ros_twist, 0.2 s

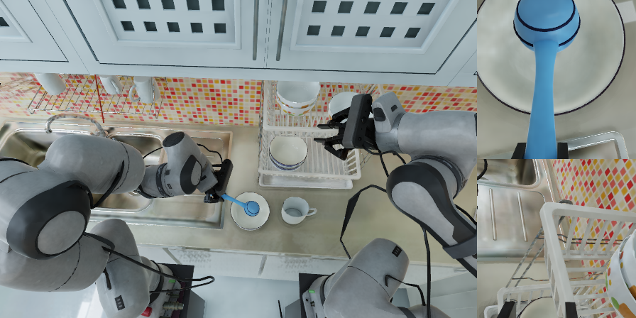R 364 -203 480, 45 62 -64, 89 -23 40, 35. L 310 91 136, -8 -34 -94, -98 21 0, 22. Camera -114 -17 1105, 52 5 -85, 7 -100 -2

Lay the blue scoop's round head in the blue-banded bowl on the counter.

right_twist: {linear: {x: 0.008, y: 0.006, z: 0.012}, angular: {x: 0.03, y: -0.02, z: -0.03}}
right_gripper: {position: 0.034}
left_twist: {linear: {x: -0.002, y: -0.004, z: -0.048}, angular: {x: 0.03, y: -0.02, z: -0.02}}
left_gripper: {position: 0.000}
